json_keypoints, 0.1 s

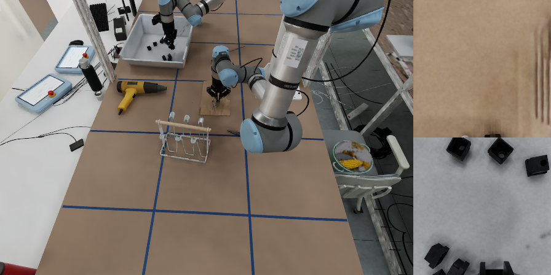R 654 -272 61, 0 0 -100, -49 -87 0, 24. L 342 166 22, 0 0 -100, -100 1 0, 8. Camera 377 1111 1000, 2 -57 -82, -100 -3 0
{"right": {"points": [654.0, -271.5, 180.5, 665.2, -252.6, 60.5, 643.4, -291.2, 60.6]}, "left": {"points": [342.1, 166.3, 141.7, 327.8, 166.1, 21.8, 355.7, 165.7, 21.7]}}

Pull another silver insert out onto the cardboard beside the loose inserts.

{"right": {"points": [653.9, -271.0, 162.0, 658.4, -263.1, 41.9, 648.6, -280.7, 42.1]}, "left": {"points": [343.0, 167.4, 139.9, 332.7, 167.5, 19.9, 352.8, 167.2, 19.9]}}
